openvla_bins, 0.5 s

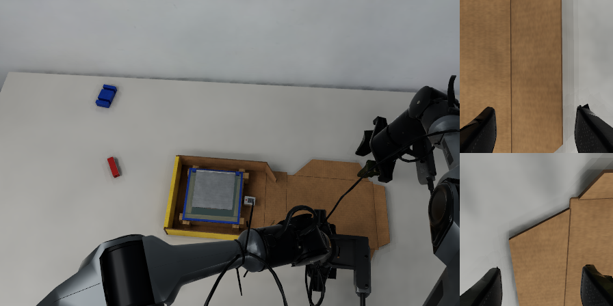R 296 22 856, -25 44 86, -11 87 -48, 48. L 191 197 766, 38 31 87, -9 95 -30, 49. Camera 821, 0 -46 -89

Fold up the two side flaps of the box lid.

129 136 139 127 128 128 127 128 132 141 128 128 128 128
